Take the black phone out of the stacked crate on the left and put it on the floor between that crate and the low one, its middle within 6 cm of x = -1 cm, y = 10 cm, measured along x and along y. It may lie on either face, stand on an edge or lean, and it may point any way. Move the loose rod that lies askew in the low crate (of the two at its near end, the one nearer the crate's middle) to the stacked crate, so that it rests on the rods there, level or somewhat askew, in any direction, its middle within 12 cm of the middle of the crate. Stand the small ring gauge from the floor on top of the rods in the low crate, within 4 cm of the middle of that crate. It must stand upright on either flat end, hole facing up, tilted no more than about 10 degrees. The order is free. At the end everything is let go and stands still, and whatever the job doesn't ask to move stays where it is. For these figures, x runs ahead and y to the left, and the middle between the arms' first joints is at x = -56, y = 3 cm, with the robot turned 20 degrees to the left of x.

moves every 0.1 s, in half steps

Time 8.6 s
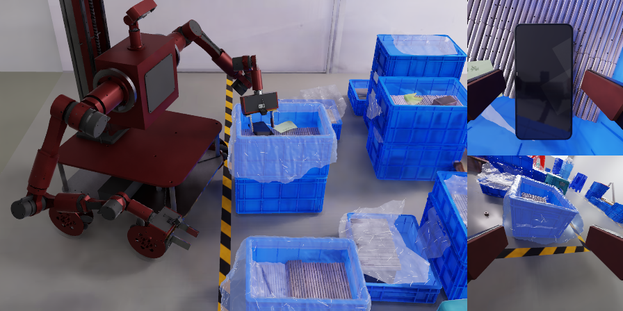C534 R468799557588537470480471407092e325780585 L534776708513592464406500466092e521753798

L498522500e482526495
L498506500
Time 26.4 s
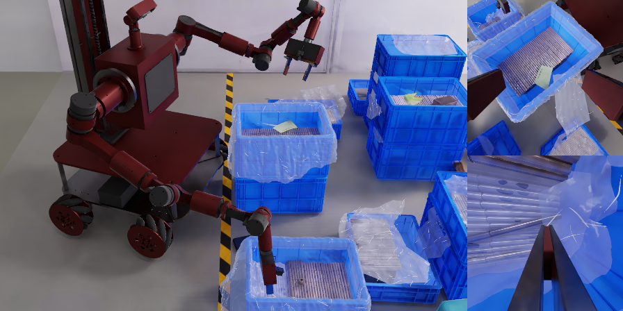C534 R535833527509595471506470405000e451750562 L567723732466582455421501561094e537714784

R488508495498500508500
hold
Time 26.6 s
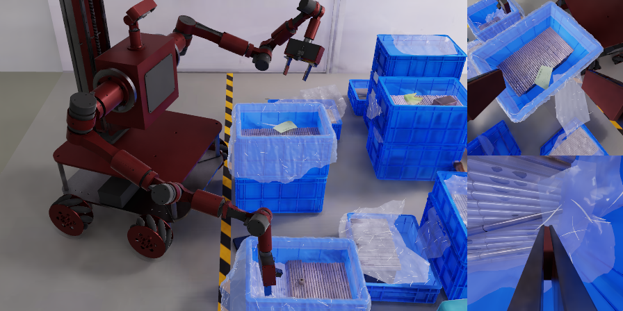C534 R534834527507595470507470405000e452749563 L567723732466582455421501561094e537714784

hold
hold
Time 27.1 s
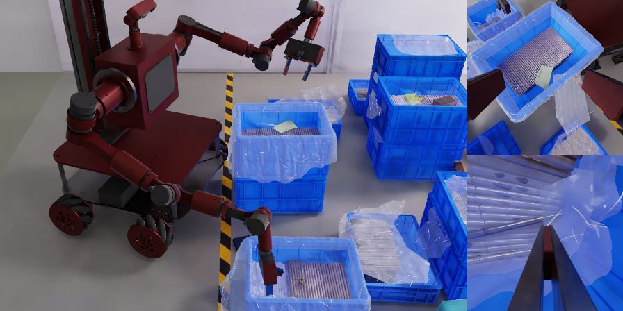C534 R534835527510594467509466406000e451752563 L567723732466583455421501561094e537714784

R492532502492492500500
R496526500
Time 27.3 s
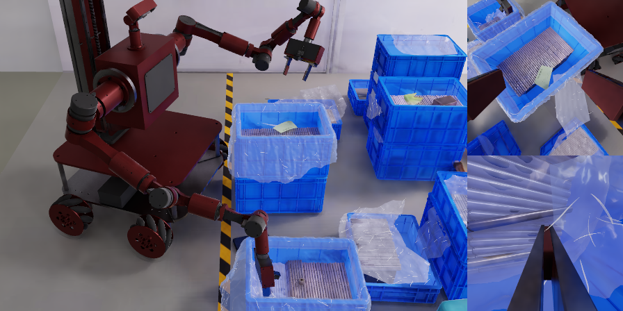C534 R533839527510593465511464407000e449754564 L567723732466583455421501561094e537714784

R510512505500496500500
R520502507498492498500
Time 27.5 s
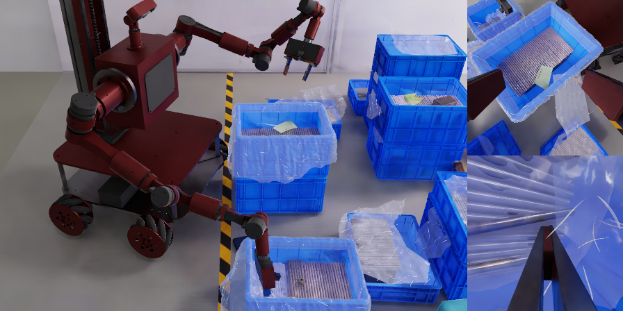C534 R534840527511593465513464408000e450754565 L567723732466583455421501561094e537714784

R524500507496492496500
R524502507498492496500
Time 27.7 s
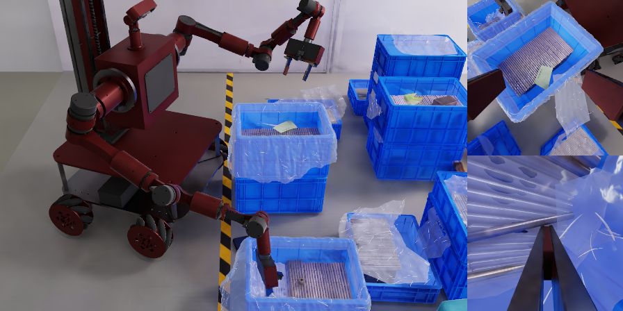C534 R537840528513592464515462409000e451753566 L567723732466583455421501561094e537714784

R526500507498490498500
R526500507498490498500
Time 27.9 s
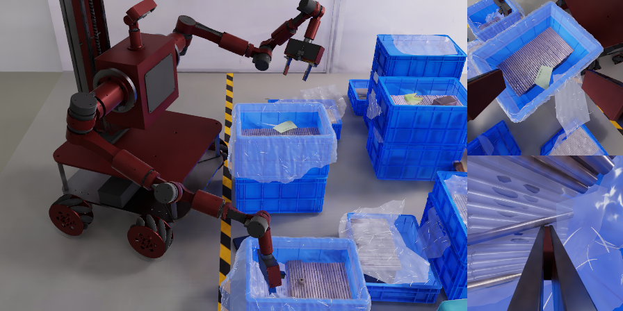C534 R540840528516592464518462410000e453752567 L567723732466583455421501561094e537714784

R518498505
R510498503
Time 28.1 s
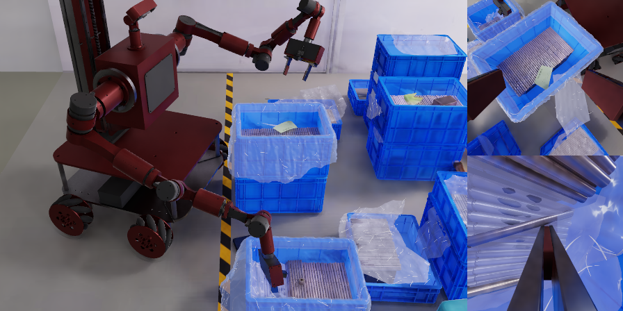C534 R541840529516592464519461410000e454751568 L567723732466583455421501561094e537714784

R504482502500508496514
R502466502502516492506
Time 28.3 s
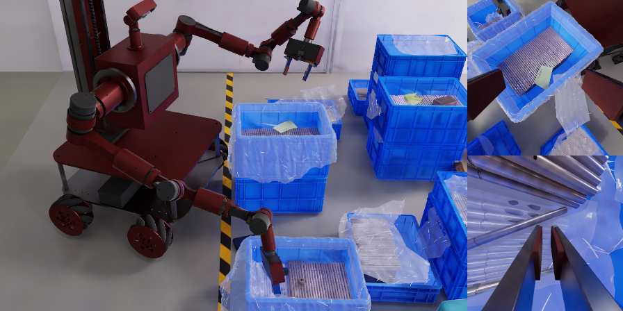C534 R542836530518592464515461409007e454751568 L567723732466583455421501561094e537714784

R504478500509536484500
R504496502513554479500e501500512
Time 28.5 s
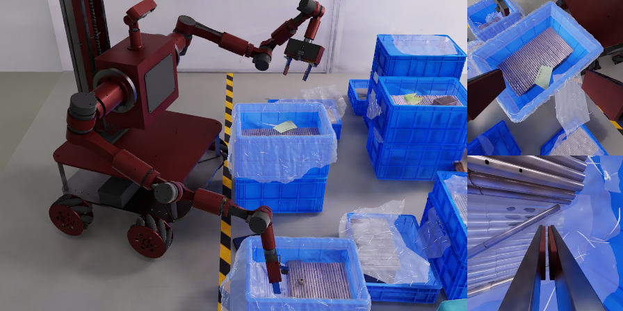C534 R542835530518592465502464407003e453751566 L567723732466583455421501561094e537714784

R508500504513562475513e503502516
R510500505514566471513
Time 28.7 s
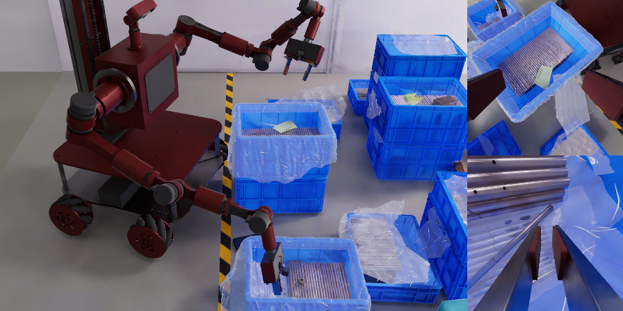C534 R543835529518592465475470408013e454751568 L567723732466583455421501561094e537714784

R508498504516566471510
R508500504516566471507
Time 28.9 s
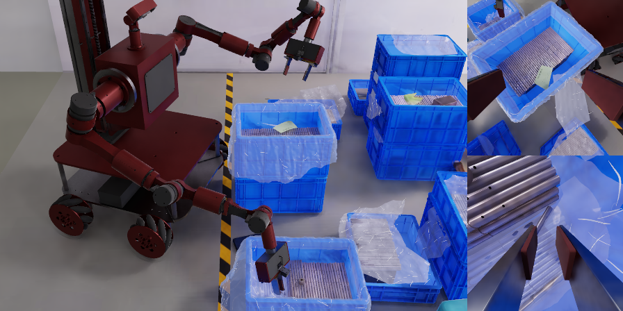C534 R544835530520592466443483420022e453752568 L567723732466583455421501561094e537714784

R508500504513558475507
R506500504511550479506
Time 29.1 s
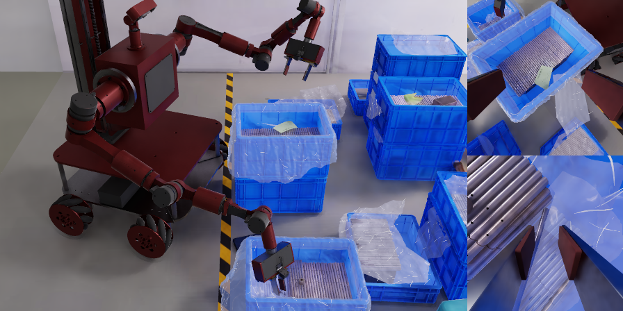C534 R545835530521592466425493434027e453752569 L567723732466583455421501561094e537714784

R504500502509536484500
R504500502507524490500
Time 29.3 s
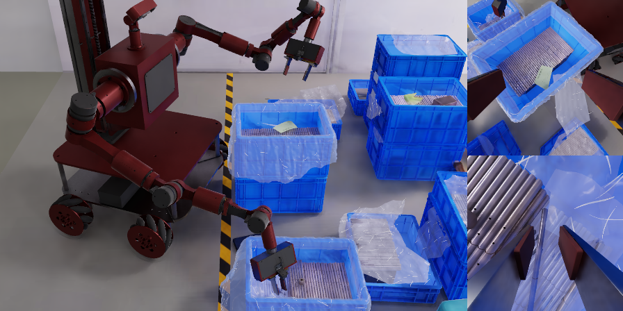C534 R545835531522591466417499444028e453752569 L567723732466583455421501561094e537714784

R502500500502514496500e505496510
hold
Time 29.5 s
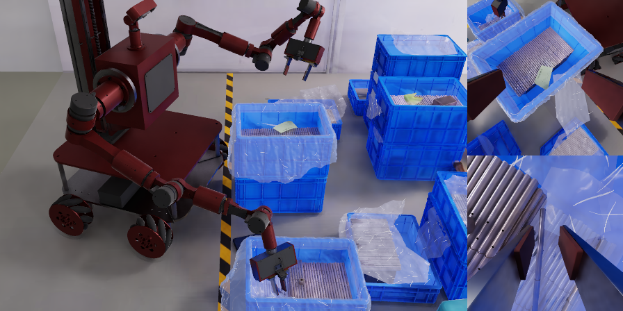C534 R545835531521591466415500447028e453752570 L567723732466583455421501561094e537714784

hold
hold
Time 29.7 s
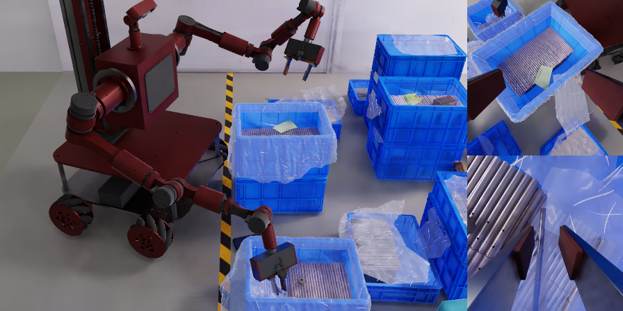C534 R545835531521591466415500447028e453752570 L567723732466583455421501561094e537714784

hold
R501508514498504498488
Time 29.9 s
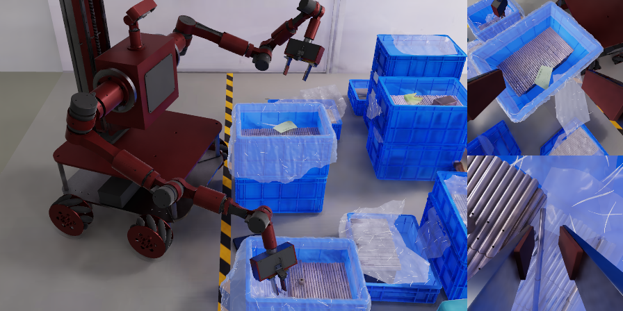C534 R545835531521591466415500447028e453752570 L567723732466583455421501561094e537714784

R505516526496508496488
R503522518496506498500
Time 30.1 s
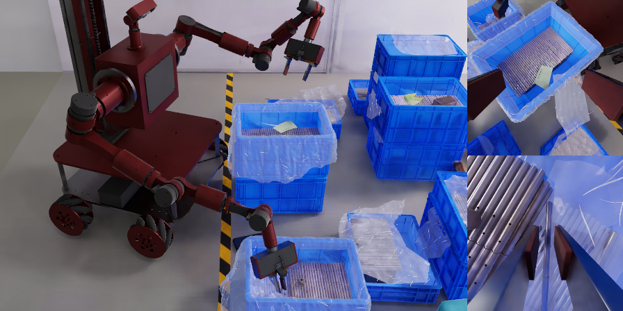C534 R546837534522591464413501450017e454752573 L567723732466583455421501561094e537714784

R500524506
R496514504502500502483
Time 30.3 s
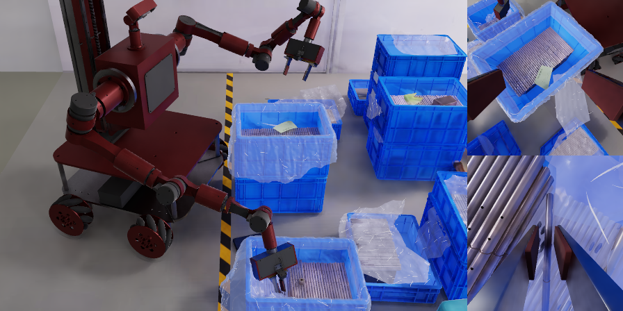C534 R546839534522590463413500451017e455752574 L567723732466583455421501561094e537714784

R498504502504500502483
R498502500502500502493
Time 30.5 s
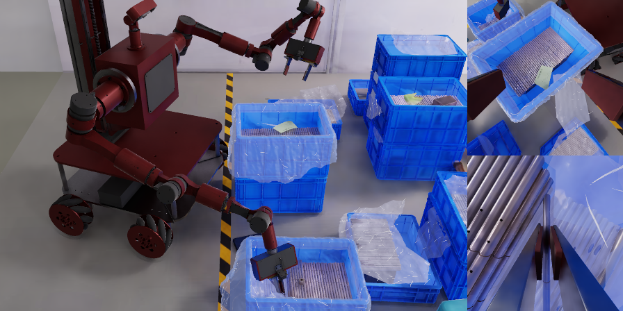C534 R546839534521591463413500450008e455750574 L567723732466583455421501561094e537714784

R500500500500500500493
R500482502500500500493
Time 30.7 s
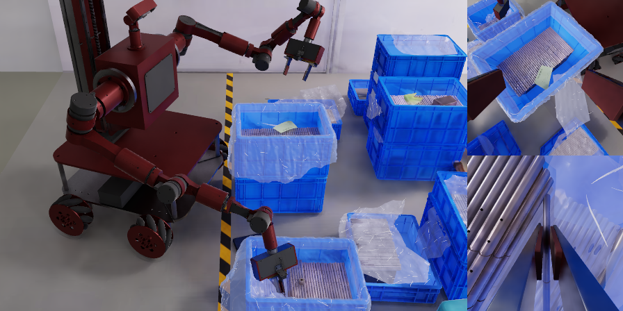C534 R546839534521591463413500450008e456750574 L567723732466583455421501561094e537714784

R498464500
R500460498
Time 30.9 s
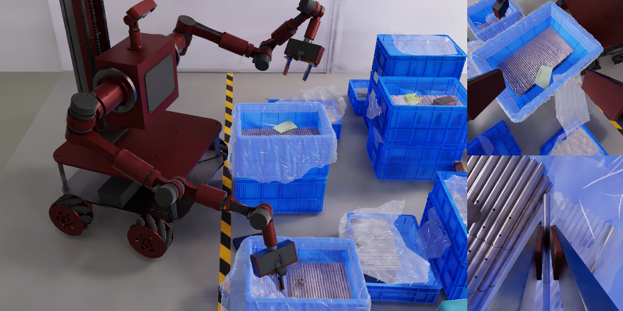C534 R546835535521591464413500450008e454752573 L567723732466583455421501561094e537714784

R500460500
R498478500
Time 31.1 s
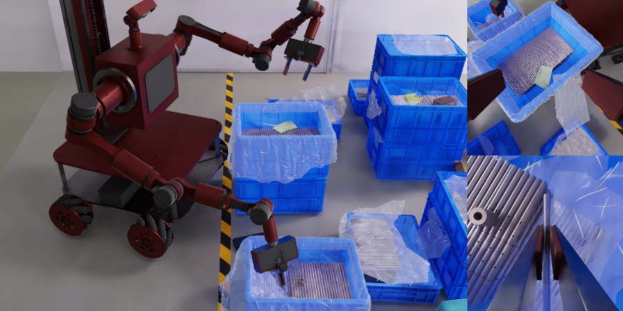C534 R546831535521591464413500450008e453753572 L567723732466583455421501561094e537714784

hold
hold
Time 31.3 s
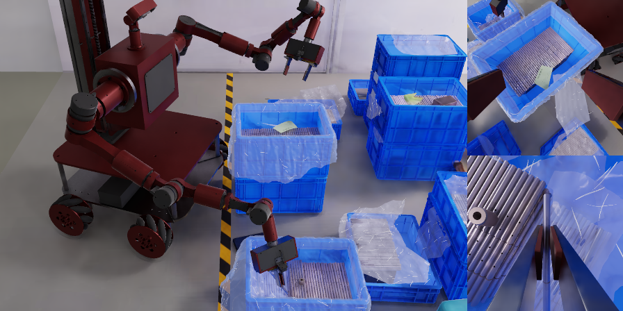C534 R546831535521591464413500450008e453753572 L567723732466583455421501561094e537713784

hold
hold
R500474500
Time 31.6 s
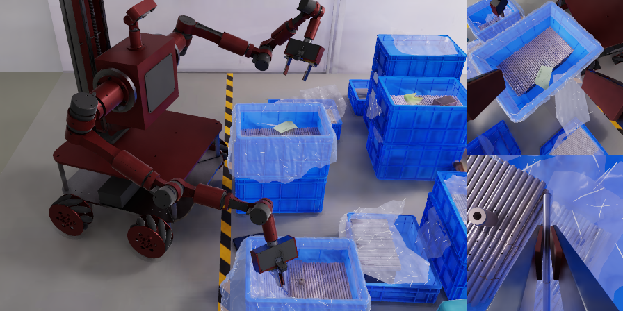C534 R545830535521591464413500450008e453753572 L567723732466583455421501561094e537713784

R500450500
R500418502
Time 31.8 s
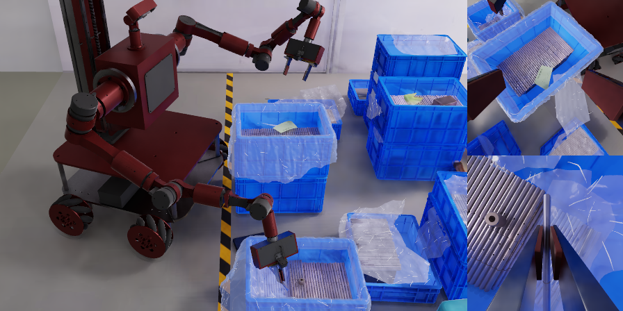C534 R545823535520591464413500450008e452754571 L567723732466583455421501561094e537713784

R500394504
R499382510500498498493
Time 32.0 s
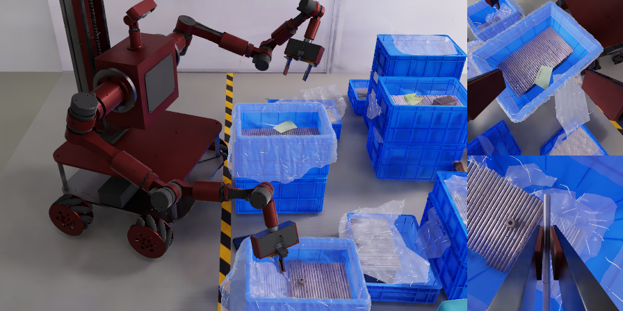C534 R545811536521591464413500450008e452753569 L567723732466583455421501561094e537713784

R499376518500494498493
R497390550498484498493e505502522
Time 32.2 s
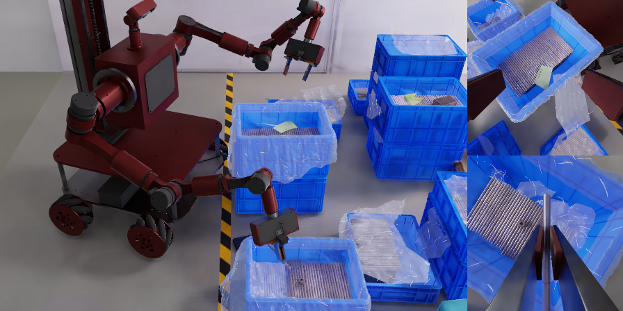C534 R545797539523591465416500447008e453752569 L567723732466583455421501561094e537713784

R498404580498476496493e502516538
R495426604498470494493
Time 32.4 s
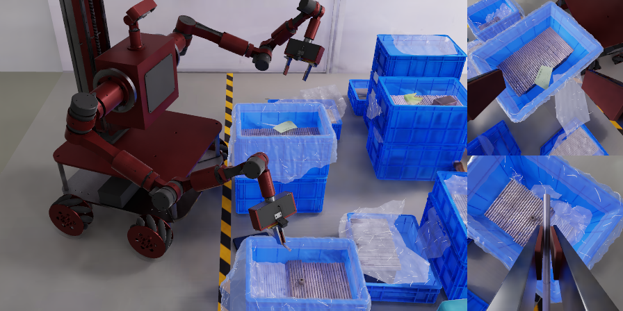C534 R545787548528590466421501438008e453754573 L567723732466583455421501561094e537713784

R494440614496466494493
R494446616496464496493
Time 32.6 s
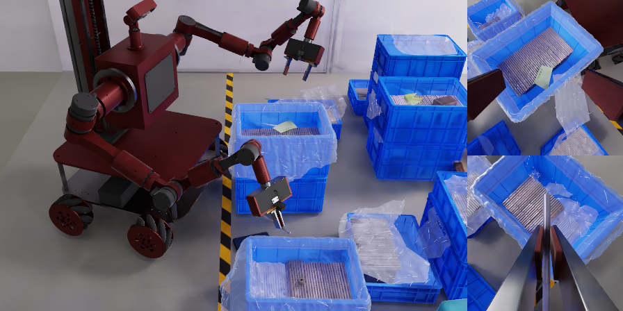C534 R544781561534589469431502428008e452756576 L567723732466583455421501561094e537713784

R494444616498464494493
R494442616498464494493e505510554
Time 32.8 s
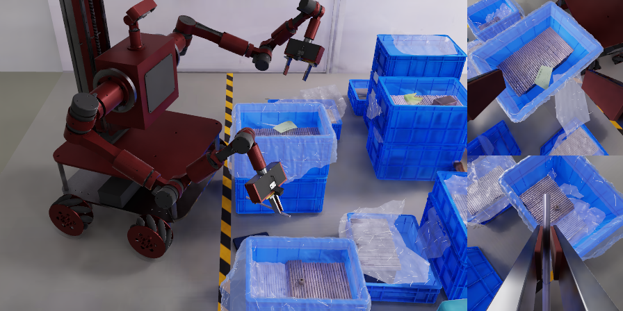C534 R543774573540588474442502419008e452757581 L567723732466583455421501561093e537713784

R494444616496464494493e509504561
R494444618498466494493
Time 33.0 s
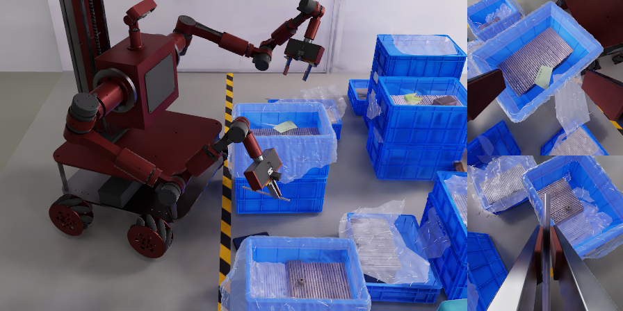C534 R542769586545587478453502412008e453757587 L567723732466583455421501561093e537713784

R494442618498464494493
R496442618496464494493
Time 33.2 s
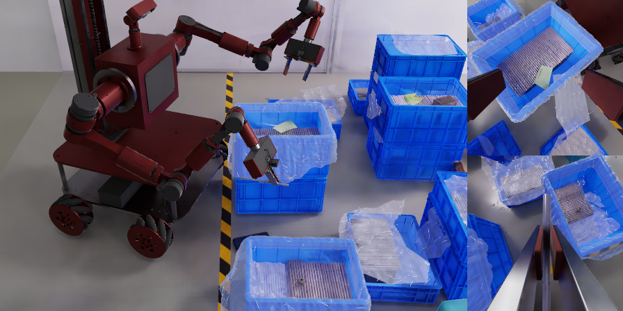C534 R542763599550585484466502406008e455756592 L567723732466583455421501561093e537713784

R496442618496464494493e515484563
R496448620498464494493e512484571
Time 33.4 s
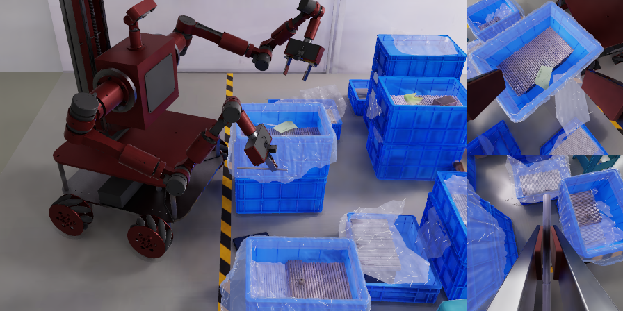C534 R541757612553584490480501402008e456754598 L567723732466583455421501561093e537713784

R496452624498466496493
R498458624498468496493
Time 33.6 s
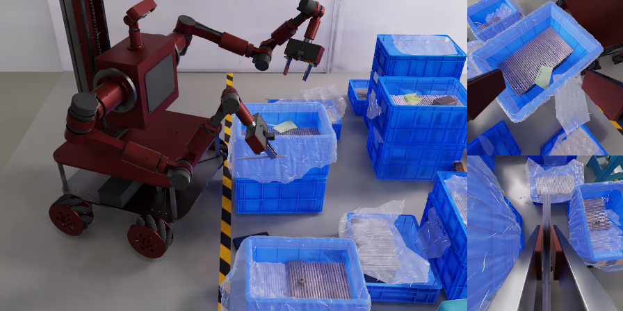C534 R541753622555583495489501401008e457752603 L567723732466583455421501561093e537713784

R501464626498468496493
R503474628500468498493e502478580
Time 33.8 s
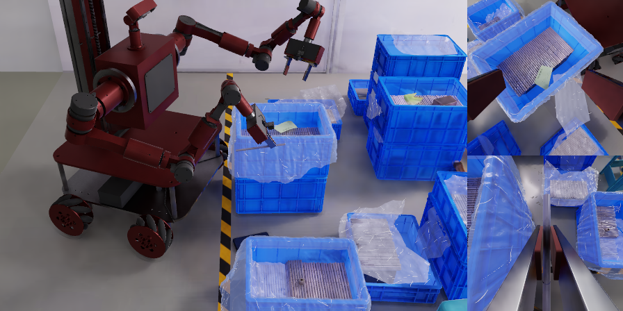C534 R541749635556583501502500400008e459750609 L567723732466583455421501561093e537713784

R503478630500470498493e495478588
R503486632500474498493
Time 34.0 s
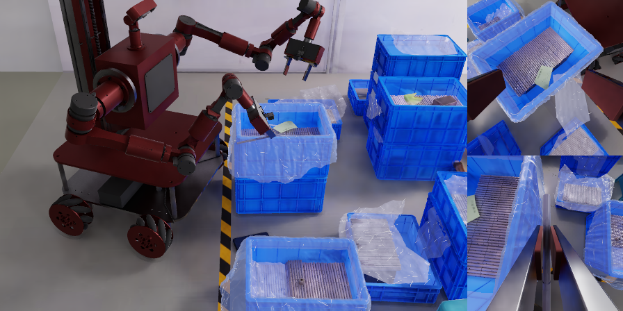C534 R542747653556582509516500401008e458747620 L567723732466583455421501561093e537713784

R507492631500474498493
R509496631500474500493
